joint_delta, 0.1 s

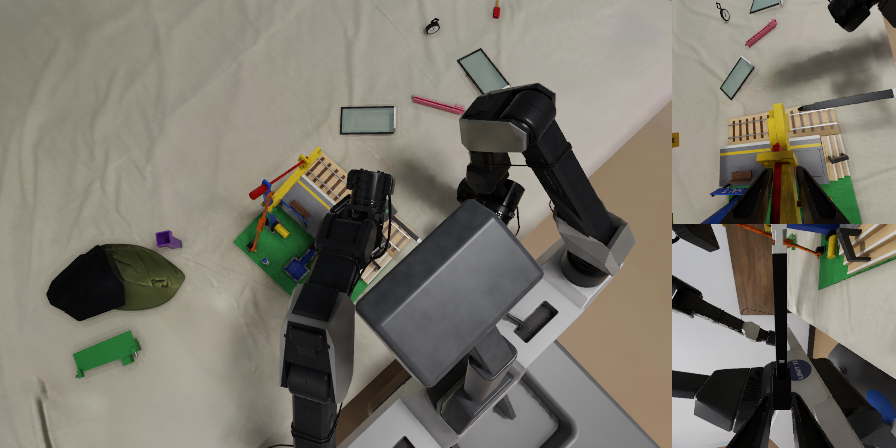R joints 9 125 -27 20 76 -45, 109 -145 152, -35 93 -12, -1 -13 -99, 14. L joints -56 133 -118 48 18 43, 318 -55 171, 22 -19 -96, -97 2 -22, 21. Camera 207 104 1060, 15 -14 -98, -67 -74 0

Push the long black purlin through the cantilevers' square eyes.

R524469519426510575486 L500500500500500500499
